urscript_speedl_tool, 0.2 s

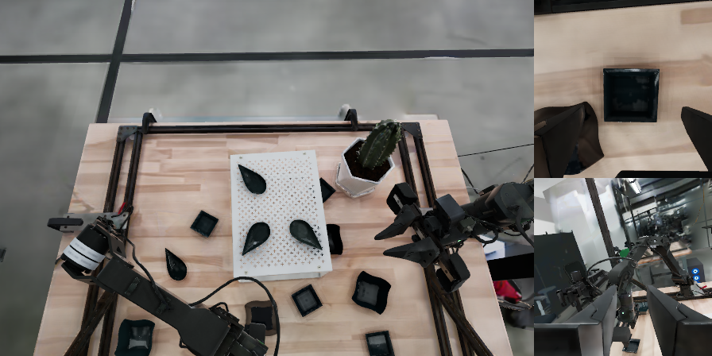R 199 528 103, -96 -9 -27, -28 27 92, 23. L -98 848 -62, -2 99 -17, -100 -1 6, 78. Camera 914, 0 92 39, 100 0 0

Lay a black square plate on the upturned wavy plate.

speedl(in_tool([0.000, 0.000, 0.000, 0.00, 0.00, 0.00]), a=5) # right
rq_move(177) # right
speedl(in_tool([-0.004, -0.002, 0.046, 0.00, 0.00, 0.00]), a=5) # left
rq_move(6) # left
